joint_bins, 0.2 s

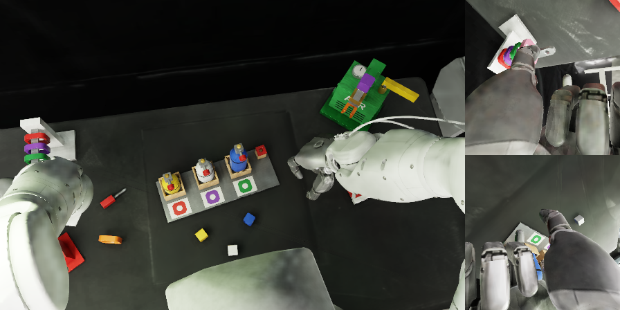R joints 139 -19 -83 108 -49 -14 1, 388 -186 100, -28 0 -96, -95 -14 28, 40, tips -55 -70 201, -52 -119 200, -27 -76 100, -7 -79 93, 14 -82 85. L joints 142 -5 -99 100 47 -41 -34, 453 404 167, 18 8 -98, -24 97 4, 59, tips -53 61 198, -51 131 199, -26 77 98, -6 78 94, 16 80 88. Camera 170 25 1028, 32 -6 -94, -18 -98 0

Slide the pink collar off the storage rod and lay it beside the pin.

128 128 128 128 128 128 128 114 128 128 128 128 128 128 128 128 128 128 128 128 128 128 128 127 128 128 128 128 128 129 160 128 128 128 128 128 128 128 128 128 128 128 128 128 128 128
